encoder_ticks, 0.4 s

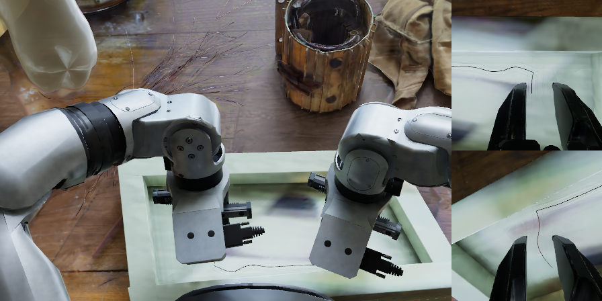R joints -105 -58 101 -11 18 -13 67, 221 -82 89, -17 5 -98, 35 94 -1, 21. L joints -110 47 -114 9 -30 -43 -75, 208 68 90, -37 -1 -93, -9 100 2, 21. Camera -3 -1 712, 47 8 -88, 4 -100 -6
850,1393,3197,1927,2254,1901,2808,21,798,2579,756,2154,1706,1556,1200,21

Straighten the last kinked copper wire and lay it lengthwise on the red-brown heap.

850,1393,3197,1927,2254,1901,2808,22,801,2577,759,2148,1704,1560,1202,22
